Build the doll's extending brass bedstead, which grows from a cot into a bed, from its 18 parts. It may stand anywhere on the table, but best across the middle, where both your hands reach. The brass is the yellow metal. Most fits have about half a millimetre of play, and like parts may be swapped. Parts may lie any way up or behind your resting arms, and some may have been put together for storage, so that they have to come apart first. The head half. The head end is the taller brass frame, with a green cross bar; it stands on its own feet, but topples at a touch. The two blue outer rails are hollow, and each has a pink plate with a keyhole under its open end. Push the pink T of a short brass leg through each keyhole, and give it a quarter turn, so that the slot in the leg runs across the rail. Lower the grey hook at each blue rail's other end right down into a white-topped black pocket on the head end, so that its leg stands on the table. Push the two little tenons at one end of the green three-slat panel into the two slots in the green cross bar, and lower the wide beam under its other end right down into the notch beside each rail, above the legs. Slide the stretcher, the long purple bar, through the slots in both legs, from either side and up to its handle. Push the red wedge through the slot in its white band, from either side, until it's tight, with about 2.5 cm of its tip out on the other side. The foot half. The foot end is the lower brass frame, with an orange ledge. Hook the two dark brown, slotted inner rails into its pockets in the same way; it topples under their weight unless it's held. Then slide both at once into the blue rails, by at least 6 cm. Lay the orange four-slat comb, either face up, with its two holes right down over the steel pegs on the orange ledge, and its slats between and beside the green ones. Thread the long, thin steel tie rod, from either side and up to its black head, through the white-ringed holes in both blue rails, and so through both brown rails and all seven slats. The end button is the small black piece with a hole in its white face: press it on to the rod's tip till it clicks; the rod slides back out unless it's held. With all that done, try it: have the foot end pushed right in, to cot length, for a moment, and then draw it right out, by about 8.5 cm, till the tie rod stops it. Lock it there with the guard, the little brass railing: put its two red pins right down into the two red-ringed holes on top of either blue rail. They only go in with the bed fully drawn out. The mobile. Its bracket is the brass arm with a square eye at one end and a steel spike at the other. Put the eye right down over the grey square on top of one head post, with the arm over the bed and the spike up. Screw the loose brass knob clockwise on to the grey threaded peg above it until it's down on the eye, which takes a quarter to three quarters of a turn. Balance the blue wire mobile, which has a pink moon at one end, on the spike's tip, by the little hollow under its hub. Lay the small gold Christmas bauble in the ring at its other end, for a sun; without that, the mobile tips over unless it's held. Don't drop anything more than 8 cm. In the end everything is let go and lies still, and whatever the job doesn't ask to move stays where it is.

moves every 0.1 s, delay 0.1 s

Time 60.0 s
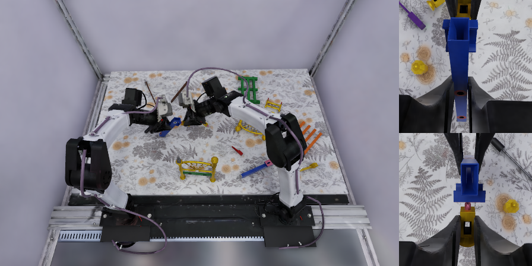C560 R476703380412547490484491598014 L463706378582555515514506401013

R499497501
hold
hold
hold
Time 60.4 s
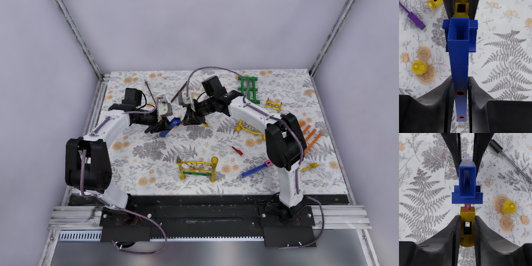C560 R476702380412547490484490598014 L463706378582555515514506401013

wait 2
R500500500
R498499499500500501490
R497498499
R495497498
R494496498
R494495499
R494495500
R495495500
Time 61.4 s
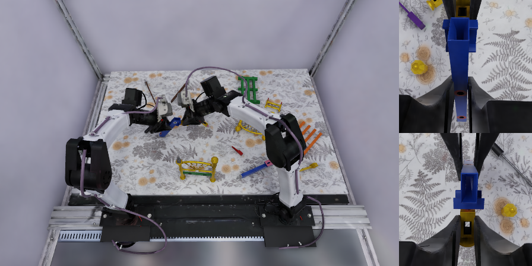C560 R474701380412546490483489598014 L463706378582555515514506401013

R496497500
R498498500
R499499500
R499499501
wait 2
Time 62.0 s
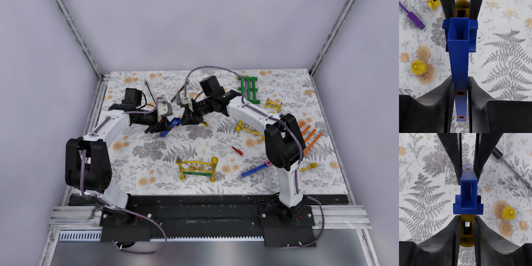C560 R474701379412546490483490598014 L463706378582555515514506401013

hold
hold
hold
R499499500502501501490 L500500500498499500490
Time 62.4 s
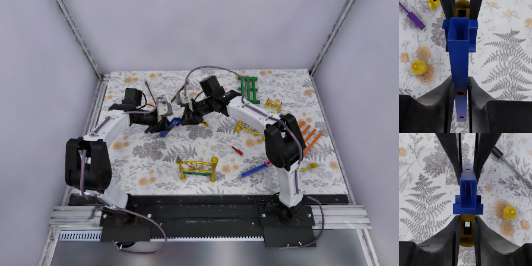C560 R474701379412546490484491598014 L463706378582555515514506401013

R498499500504502501490 L500500499496497499490
R498499500509505502490 L501500496490494498490
R499500498513507503490 L502501492484491496490
R501498497518511504490 L505500489480489494490
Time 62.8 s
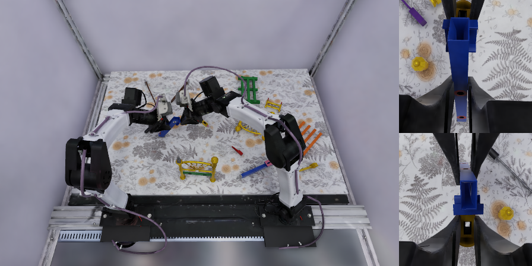C560 R473702380411545495487486598014 L462706378580557516519501402013

R502495498521513504490 L506496488479487493490
R502494499522515505490 L507495489478486492490
R502493499522515505490 L507494489477485492490
R501493499523516506490 L507494489477485492490
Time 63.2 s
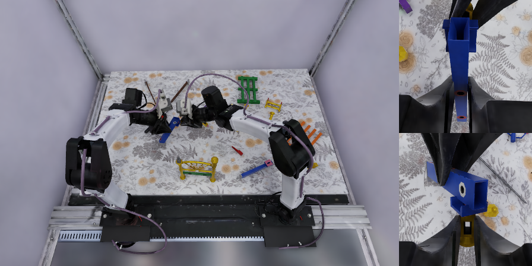C560 R473702380410541515500466594014 L462706375581557515532479407013

R502493499523516506490 L507493489477485492490
R502493499524516506490 L508492489478485492490
R502492499524516506490 L508492489478485492490
R503492499523514506490 L508491490481487493490
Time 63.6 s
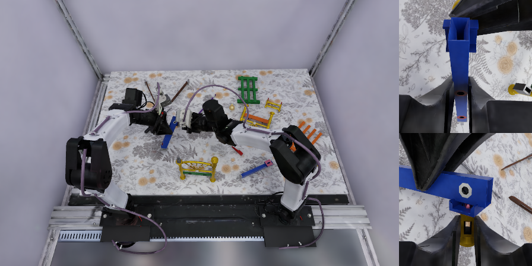C560 R473703380413530539517445582014 L464706373581557515545456422013

R503491498522513505490 L508492491484489493490
R504491498516509504490 L507492493490493494490
R503491498512506503490 L506493494494496495490
R502491498508502503490 L504494496498498497490
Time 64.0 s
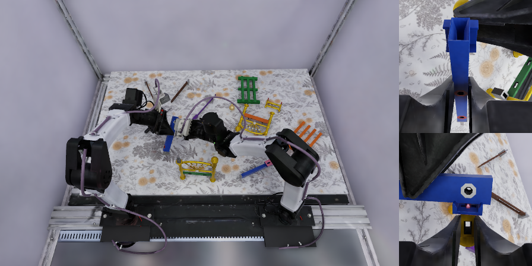C560 R473703380416523550525436572014 L465705371582556514549445433013

R502492498506501502490 L504495497
R502492498505500502490 L503495497
R502492498505500502490 L503496497
R501493497504500502490 L502496497
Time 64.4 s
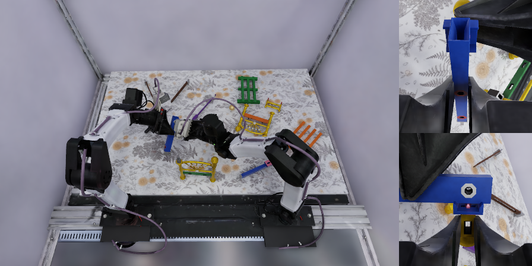C560 R473702381416521551526434570014 L465704371582555515549444433013

R501494497503500501490 L502498497
R501497497 L501500496
R501499497 L501501497
R501498498 L501501497
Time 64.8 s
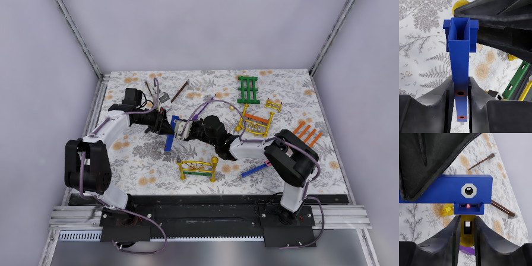C560 R473701380416519551527432569014 L465704371582555516549445433013

R501497499 L501500498
R501498499
L501501498
L501502499
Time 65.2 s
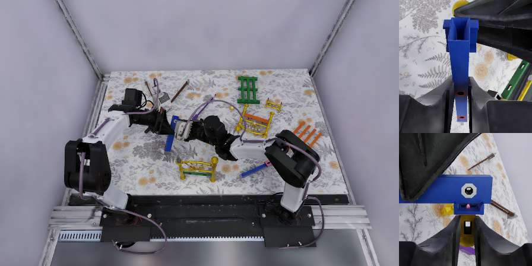C560 R473701380416519551527432569014 L465703371583554515549445432013

L500502499
L500502499
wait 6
R499500500500499500516
R499500500500499500516
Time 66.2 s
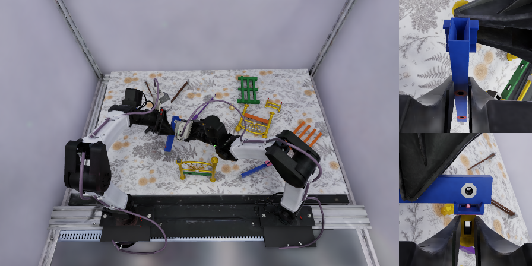C560 R473701380416519551527432569014 L465703371583554515548445432013

R499499500500499500515
R501500503
R502499503
R501499503
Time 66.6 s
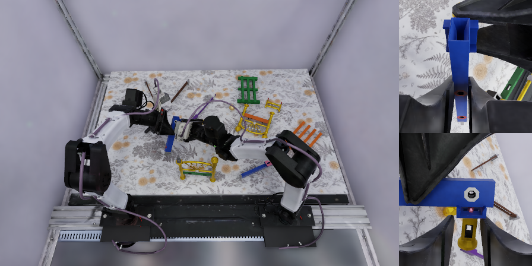C560 R473701379416520550525433569029 L466703370583554515548445432013

R501499503
R501499503
R501499503
R502499503
R503499503
R507498499
R510497496
R513497494
R514500494
R515505496
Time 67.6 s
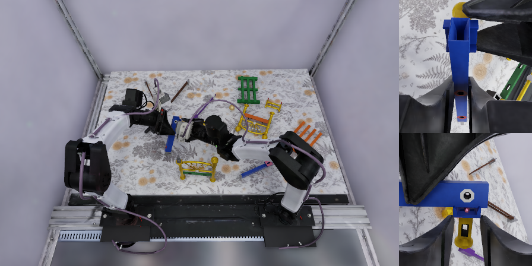C560 R474697377414517548525432569029 L466703370583554515548444432013

R515508498499503498500
R516509498499503498500
R515509498499503498500
R514509499499503498500
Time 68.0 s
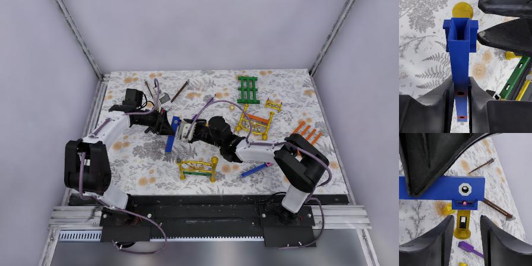C560 R476697376414517549526432569029 L466703370583554514548444432013

R511509501499503498500
R509510501499503498500
R508512502499503498500
R508512502499503498500
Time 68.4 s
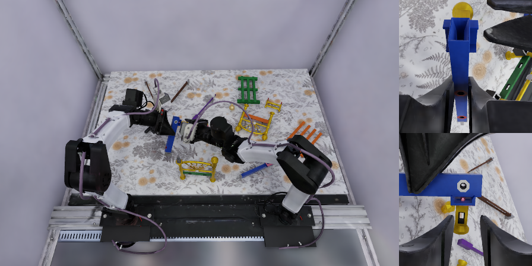C560 R477696376414517549526432569029 L466703370583554514548444432013

R508512502499503498500
R507510502499503498500
R505506503
R503502503
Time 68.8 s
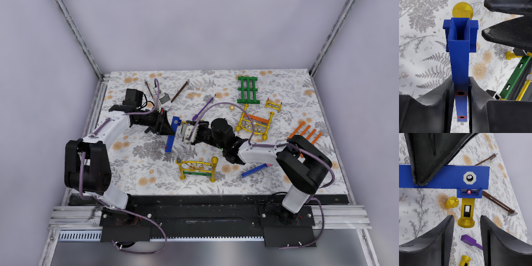C560 R479699375415519549525433569029 L466703370583554514548444432013

R502501502
R501501501
hold
hold
